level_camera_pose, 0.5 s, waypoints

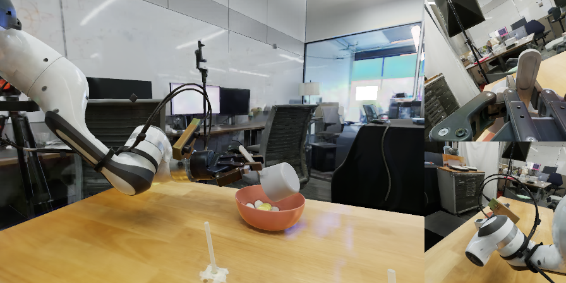R 104 134 544, 90 -13 -41, -31 44 -84, 20. Camera 291, 0 15 99, 100 1 0
R526533386590487459469544416020

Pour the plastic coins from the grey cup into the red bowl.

R526535382584501446459566437000
